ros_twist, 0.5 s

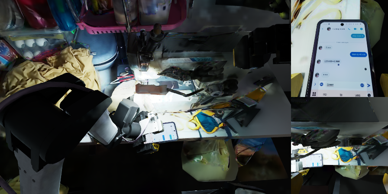R 277 -271 396, 48 0 -88, 1 -100 0, 94. L 245 -62 15, 8 -76 -65, -99 -10 0, 93. Camera 49 -2 649, 49 -5 -87, -6 -100 3

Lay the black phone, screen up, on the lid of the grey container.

right_twist: {linear: {x: 0.000, y: 0.000, z: 0.000}, angular: {x: 0.00, y: 0.00, z: 0.00}}
right_gripper: {position: 0.094}
left_twist: {linear: {x: -0.010, y: 0.062, z: 0.006}, angular: {x: -0.27, y: -0.02, z: -0.01}}
left_gripper: {position: 0.094}
